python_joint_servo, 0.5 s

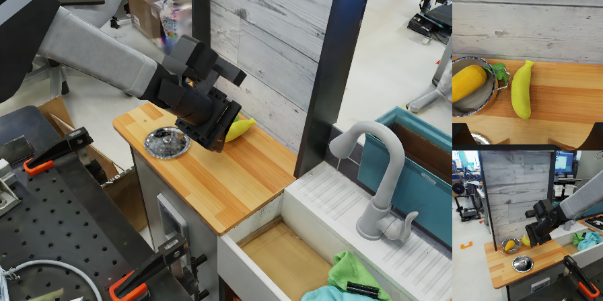R joints 11 155 108 -3 2 5, 580 115 45, 63 9 -77, 12 -99 -2, 49. Camera 238 -378 626, 43 56 -71, 79 -61 0
arm.servo_j([0.200, 2.710, 1.882, -0.049, 0.031, 0.079])
arm.gripper.move(0.049)

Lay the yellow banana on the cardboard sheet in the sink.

arm.servo_j([0.209, 2.666, 1.845, 0.028, -0.014, 0.051])
arm.gripper.move(0.050)
